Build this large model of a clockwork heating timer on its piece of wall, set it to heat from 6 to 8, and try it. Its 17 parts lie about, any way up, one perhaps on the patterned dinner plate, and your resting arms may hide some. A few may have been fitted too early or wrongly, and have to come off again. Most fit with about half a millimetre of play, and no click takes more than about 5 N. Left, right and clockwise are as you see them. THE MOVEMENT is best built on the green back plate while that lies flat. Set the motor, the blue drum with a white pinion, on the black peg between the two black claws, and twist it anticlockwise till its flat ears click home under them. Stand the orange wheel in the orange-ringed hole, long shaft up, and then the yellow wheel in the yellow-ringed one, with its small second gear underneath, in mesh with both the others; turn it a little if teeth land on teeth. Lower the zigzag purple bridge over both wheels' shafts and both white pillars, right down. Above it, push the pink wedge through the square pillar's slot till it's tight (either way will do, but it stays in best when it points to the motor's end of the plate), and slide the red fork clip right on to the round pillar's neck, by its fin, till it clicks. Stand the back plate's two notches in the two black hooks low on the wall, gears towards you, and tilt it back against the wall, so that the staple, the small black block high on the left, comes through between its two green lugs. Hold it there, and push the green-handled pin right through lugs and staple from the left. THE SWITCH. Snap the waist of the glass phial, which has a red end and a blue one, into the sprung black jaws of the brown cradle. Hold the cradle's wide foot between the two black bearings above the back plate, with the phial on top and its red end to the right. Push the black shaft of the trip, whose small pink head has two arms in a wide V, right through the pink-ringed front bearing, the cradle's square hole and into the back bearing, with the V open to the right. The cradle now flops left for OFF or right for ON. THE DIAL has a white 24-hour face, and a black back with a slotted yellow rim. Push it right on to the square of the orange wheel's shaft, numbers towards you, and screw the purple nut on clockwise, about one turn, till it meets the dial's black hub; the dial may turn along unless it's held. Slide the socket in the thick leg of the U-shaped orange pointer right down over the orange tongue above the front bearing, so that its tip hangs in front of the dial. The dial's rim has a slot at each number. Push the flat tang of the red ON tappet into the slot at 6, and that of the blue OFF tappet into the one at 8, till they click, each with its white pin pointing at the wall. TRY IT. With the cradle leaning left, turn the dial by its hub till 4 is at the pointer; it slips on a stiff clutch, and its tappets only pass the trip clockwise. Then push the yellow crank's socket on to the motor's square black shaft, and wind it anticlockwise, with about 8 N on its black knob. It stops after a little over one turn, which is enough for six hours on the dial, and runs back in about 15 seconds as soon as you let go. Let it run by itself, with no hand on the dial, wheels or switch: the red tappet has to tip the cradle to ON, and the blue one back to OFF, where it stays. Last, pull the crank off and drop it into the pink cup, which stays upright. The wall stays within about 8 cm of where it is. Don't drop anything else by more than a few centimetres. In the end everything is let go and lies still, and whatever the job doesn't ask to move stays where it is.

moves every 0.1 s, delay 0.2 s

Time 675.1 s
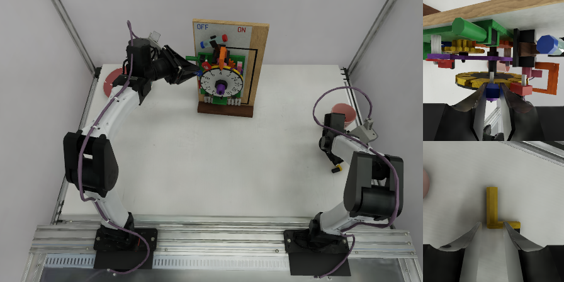C560 R618729366566572521532499405031 L489666415570532564544410496018

L510508492497504501490
L509507492497504501490
L509507492497504501490
L509507492497504501490
L509507492497504501490
L508507492497504501490
L508507493497504501490
L507507493497504501490
L505501495498502503490
L502496497500501505490
L500491499502500506490
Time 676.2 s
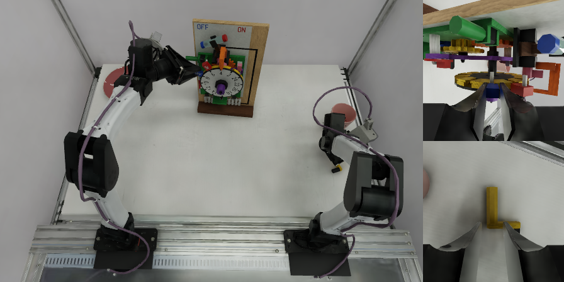C560 R618729366566572521532499405031 L490666415570532564545411496018

L497487502503498507490
L497489502503499505490
L496490502502499503490
L496492501
L496492502
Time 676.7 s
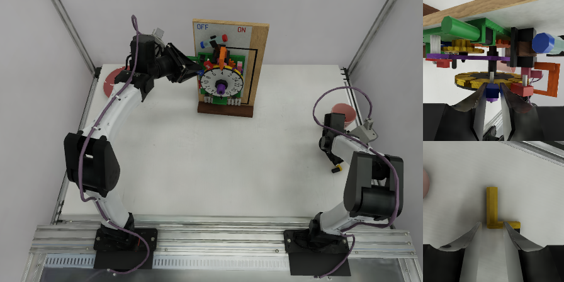C560 R618729366566572521532499405031 L491665415567537564551414495018

L496492502
L496492502
L497494500
L499497499500500500490
L500498498
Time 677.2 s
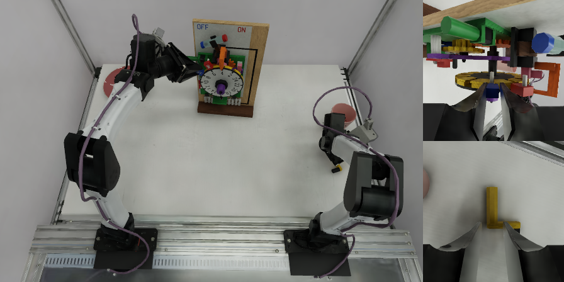C560 R618729366566572521532499405031 L491665415567537564552415495018

L500498498
L500498498
L499498499
L499498499
L499498498
L500498498
L499498499
L499498499
L500498499
L500498499
L500498499
L499498499
L500498499
L500498499
L500498499
L500498499
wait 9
R506506502 L500499499500501500514
R512511504501500499500 L500499499500501500513
R516515506 L500499499500501500512
R517518506 L499497503
R513516507 L491494500503499500500
R510512508 L486492496503499500500
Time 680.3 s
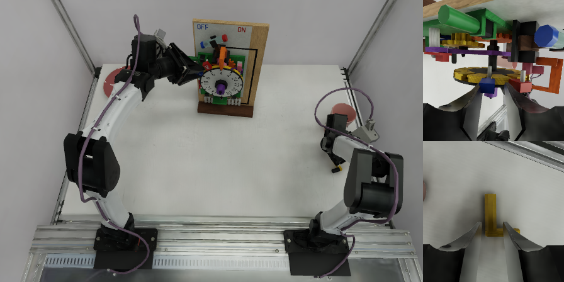C560 R621732366567572520531498405031 L492665413568539562552415497030

R507509507 L482491492
R504506505 L485495493
R502505503 L484501495
R501505502 L485509497
R501505501 L485516499497498502500
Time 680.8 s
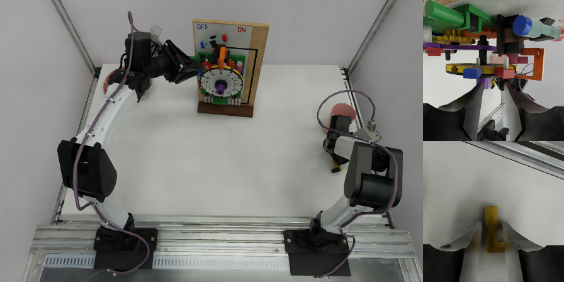C560 R625734368567571521532499405031 L490657409570534563550414492030

R501506501 L484518499496498502500
R501505500 L484516499497498502500
R500503500 L485514498497498502500
L485514499498498502500
L488515500498498502500
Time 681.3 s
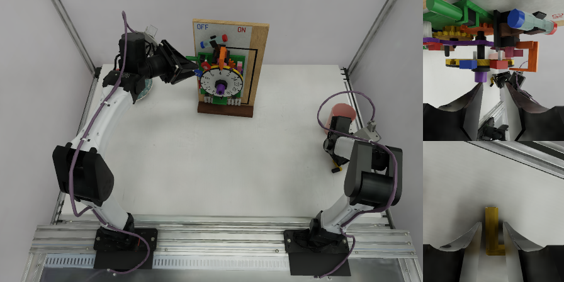C560 R625736368566572522532499405031 L487657407570535563550414492030

L489517503497498503500
L491518505497498503500
L491518506497498503500
L492517506498498502500
L492516507498498502500
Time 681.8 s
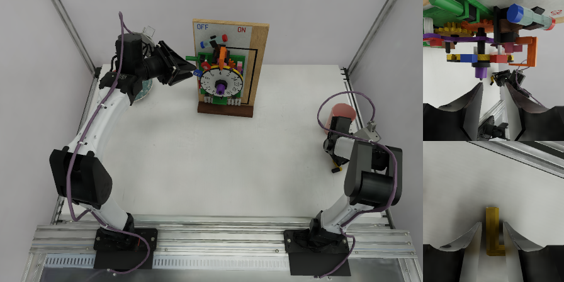C560 R625736368566572522532499405031 L486656405570535563550414493030

L493515506498498502500
L495512506
L498509504
L499507504
L500506504
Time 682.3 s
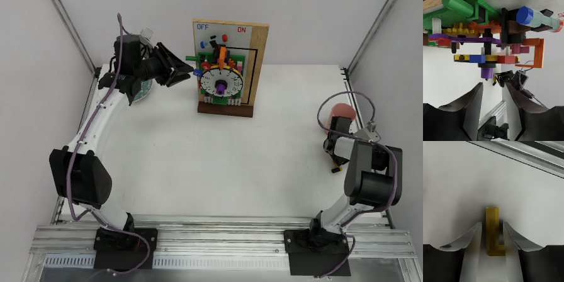C560 R625736368566572522532499405031 L484658406569537563551414494030

L500505504
L500504504
L500503503
L500500502
hold
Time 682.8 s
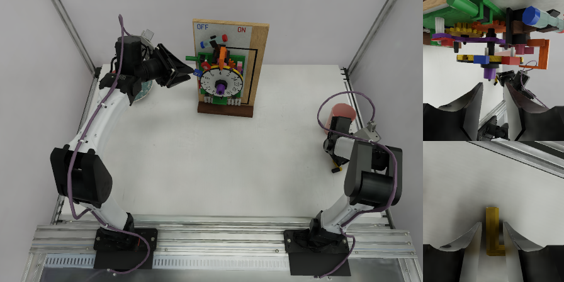C560 R625736368566572522532499405031 L484660406568538562552415495030

L500498501
hold
hold
hold
hold
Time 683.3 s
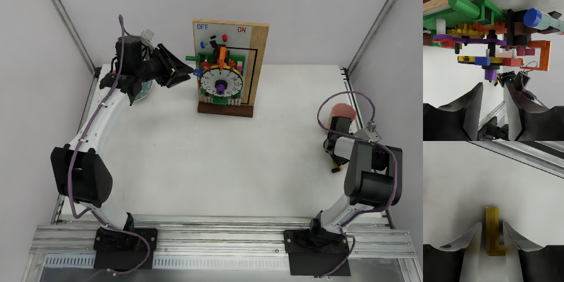C560 R625736368566572522532499405031 L484660407568538563552415495030

R500499500500499499468
R500499500500500499468
R500499500500500499480
R501499500500500499485
R501499500500500499485
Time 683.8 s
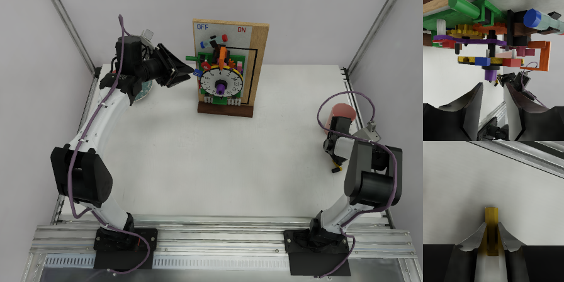C560 R625736368566572522532499405015 L484660407568538563552415495030

R501499500500500499485
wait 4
R501487500 L500515500510507506500
R501475500 L500530501519514513500
R492470512506498502490 L499543500528521518500
R484467527513496504490 L499543499534525521500
R467472547522492508490 L498539500539527521500
R449480561528488513490 L498539500541527521500
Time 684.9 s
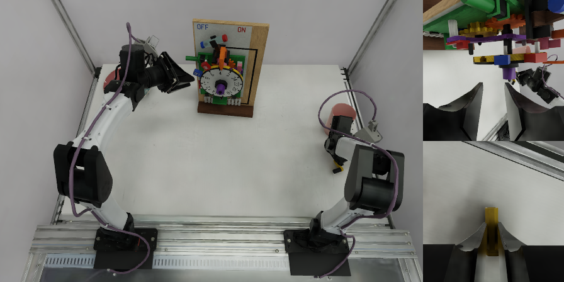C560 R624732367566571523533499406015 L484670407570538561560422479030

R435480569534486518490 L498538499543528520500
R429476572537485521490 L498537497544527520500
R425473566537484524490 L497534495545527519500
R421470560536483526490 L497532494546526518500
R415466552534481528490 L498529492547526517500
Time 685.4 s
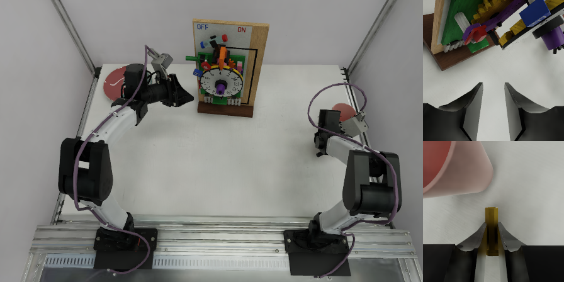C560 R607727385552568551544529415015 L482688404579532553562456435030

R411461547533480529490 L498527490547526516500
R408461544531478530490 L500515493536520511500
R407462541529477530490 L501503497525514507500
R405468538527476530490 L502495501515508503500
R403472533525475530490 L501495499508506501500
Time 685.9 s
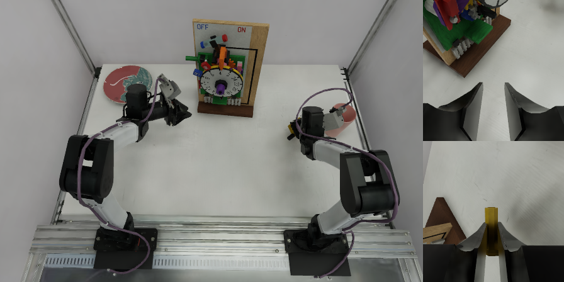C560 R579718400521556580546567442015 L481701401586525545546502411030

R401470525524474530490 L501499497503504500500
R401464519524473531490 L501501496501504500500
R402457510524472532490 L501502497
R402453503524471532490 L500502497
R404451492523469532490 L500503498
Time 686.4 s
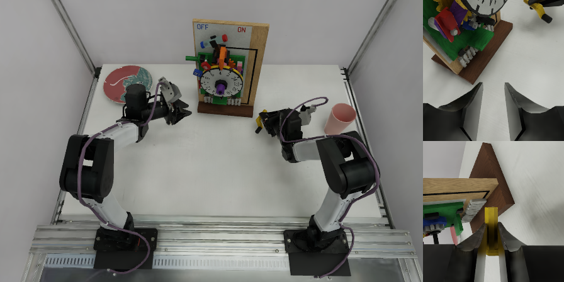C560 R547718407485540590536587467015 L481699401588522543541513410030

R406451482522468532490 L500503499
R422454483519471528490 L500503499
R439457488517475525490 L500503500
R462460504514482518490 L500503500
R478465516512488513490 L500502500
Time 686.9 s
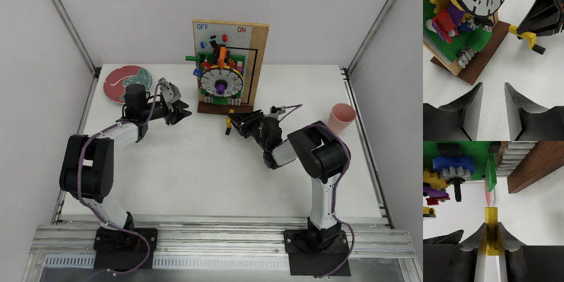C560 R516713403448515584513599490015 L481699401588521541539513409030

R486472513509491509490
R489479506507492507490
R493486502505494505490
R493488501504494505490
R493487501504495505490
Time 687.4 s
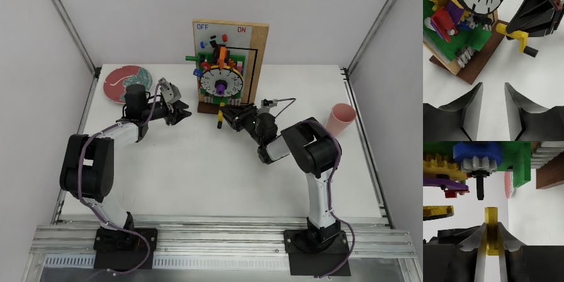C560 R511707407442505581505600497015 L481700401588522541539513409030

R493487501504495504490
R495488501504495504490
R497491500503497503490
R499495500502498502490
hold
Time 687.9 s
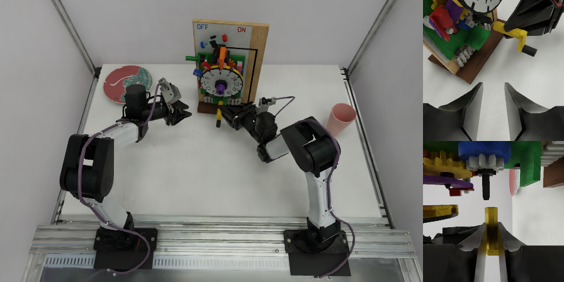C560 R509705407439500579501600501015 L481700401588522541539512409030

hold
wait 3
R501501503
R502501506
R503501508
R502503506
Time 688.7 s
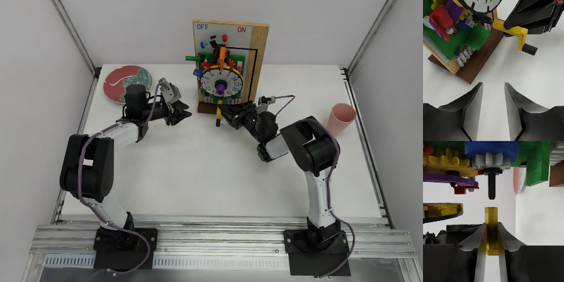C560 R509704407438499578500600502015 L481700401588522541539512409030

R501504502
R499505500
R499505499
R499505499
R499505499
R499505499
R499505499
R499504499
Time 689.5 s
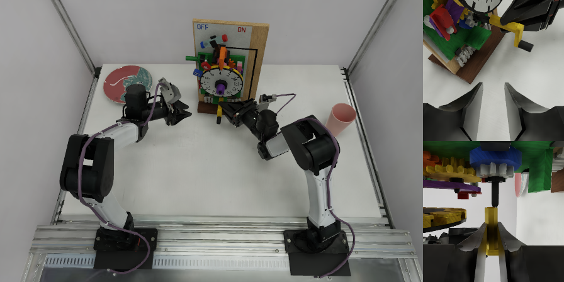C560 R510703409438498579500600503015 L481700401588522541540512409030

R500503499
R500502499
hold
hold
hold
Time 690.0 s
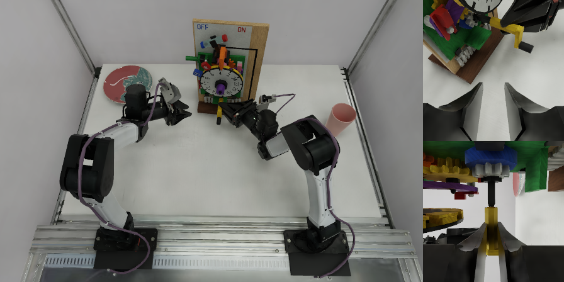C560 R510704409438499579500600501015 L481700401588522541540512409030

R500501501
R500501503
R501500505
R501500506
R501498508
R502497509
R503497510
R504498511
R503498513
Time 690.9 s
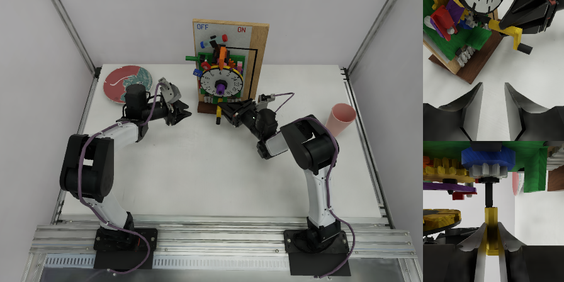C560 R509705410436500577501600501015 L481700401588522541540512409030

R500500500500500500490
hold
hold
hold
R502500501
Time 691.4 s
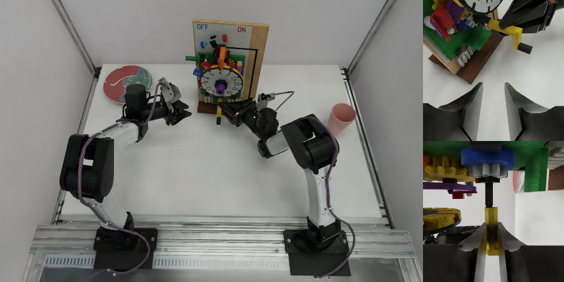C560 R509705410435500576500600501015 L481700401588522541540512409030

R503499501
R503499501
R504499500
R503498500
R504497500
R504497501
R504497502
R504497502
R504497502
R504497502
R504497502
R504497502
R503497502
R503497502
R503497502
R503498502
R503498502
R503498502
R503498501
R503498501
R502498501
hold
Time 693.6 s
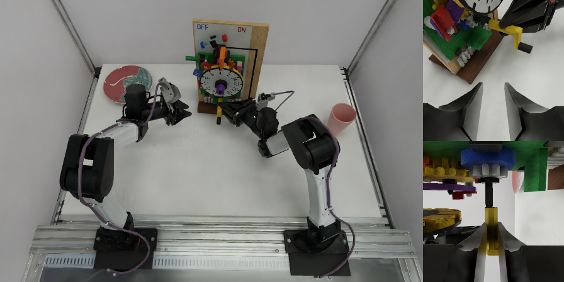C560 R510705410435500576501600500015 L481700401588522541540512409030

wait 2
R498499499
R498498500
R497497500
R497496500
R497496501
R497496501
R497496502
R497496502
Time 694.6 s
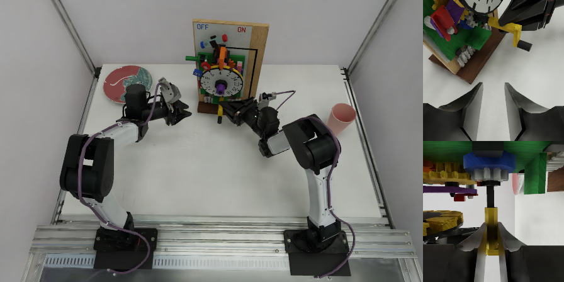C560 R510704411436500577501600500015 L481700401588522541540512409030

R497496502
R497496502
R497496502
R497496502
R498496503
R498496503
R499497503
R499497501
R500498500
R500498500
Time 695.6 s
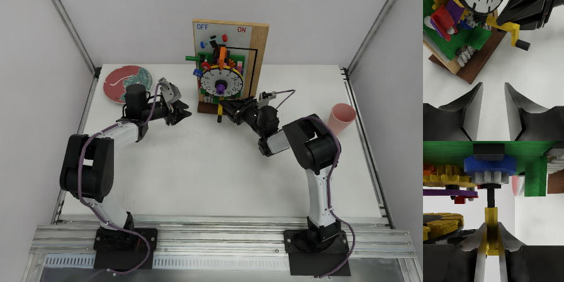C560 R510704412437501577501600499015 L481700401588522541540512409030

R500498500
R499498499
R499498499
R499498499
R500498500
R499498499
R499498499
R499498499
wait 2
R500498502
R500499505
R500498507
R499499508
R499499509
R500500500500500500490
R500500500
hold
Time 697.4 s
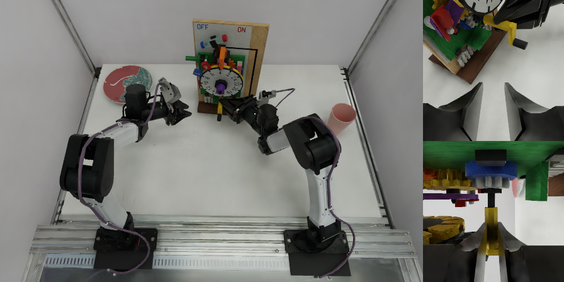C560 R510704413437501578501600499015 L481700401588522541540512409030

hold
R500500501
R501500503
R501500505
R501500507
R501500509
R501500510
R501501511
R501501511
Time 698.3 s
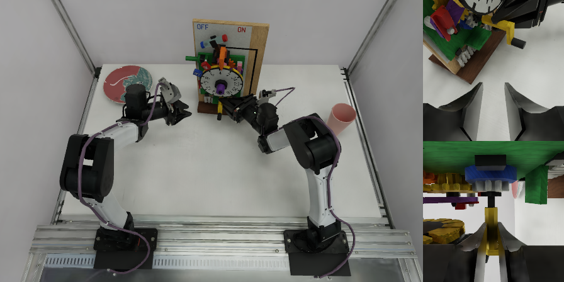C560 R510704414437502578501600498015 L481700401588522541540512409030

R501501508
R501501505
R501501504
R501501504
R500501504
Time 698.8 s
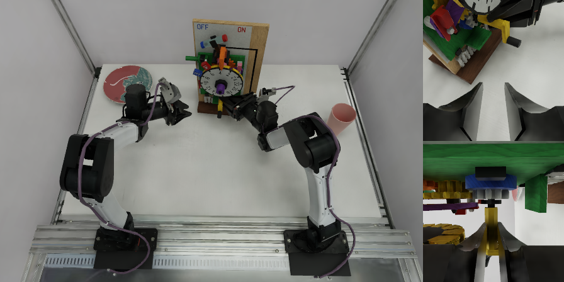C560 R511704416438502578501600498015 L481700401588522541540512409030

R501500503
R501500503
R501500503
R500500503
R500500500
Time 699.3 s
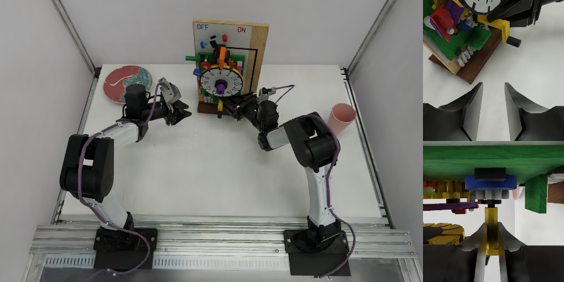C560 R511704416436502577501600499016 L481700401588522541540512409030

R500500497
R500500497
R500500497
R500501497500500500515
R500500497500500500515
R500500497500500500514
R500504497
R500507497497500499500
